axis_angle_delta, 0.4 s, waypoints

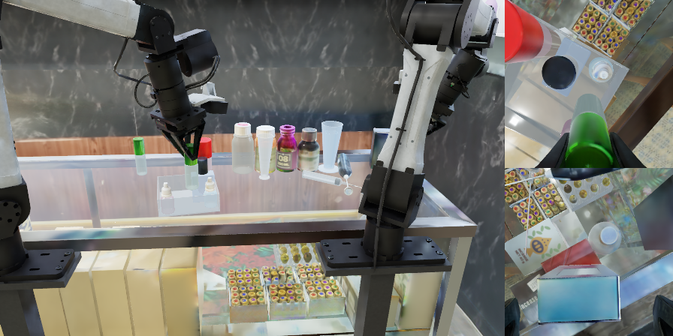R 281 -478 135, 19 38 -90, 89 -47 -1, 81. L 191 24 132, 15 -19 -97, -79 -61 0, 25. Camera -561 -50 409, 92 -6 -39, -7 -100 0

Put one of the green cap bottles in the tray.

right position: 0.0 0.0 0.0; gripper: 8.2
left position: 0.1 -0.1 -0.6; rotation: -0.83 -0.55 0.12 1.4; gripper: 1.8
